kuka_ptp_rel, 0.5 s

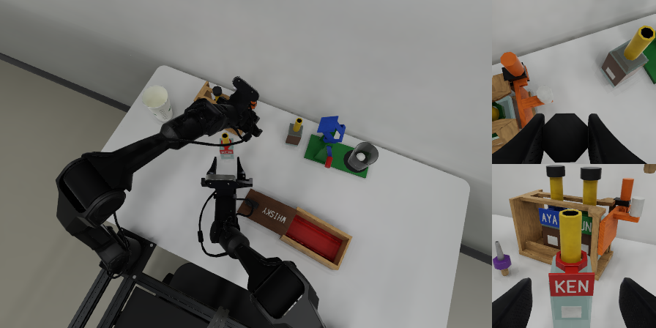R joints 67 136 -77 55 -55 -30, 344 151 105, 89 41 -19, 42 -91 -1, 61. L joints -22 105 -82 3 31 -2, 468 130 194, 60 -22 -77, -34 -94 0, 27. Camera 109 -19 869, 31 14 -94, 42 -91 0

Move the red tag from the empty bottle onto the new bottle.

R: PTP_REL {A1 -0.03, A2 -0.11, A3 -0.14, A4 0.04, A5 0.33, A6 -0.24}
R: GRIP(61.8)
L: GRIP(0.0)
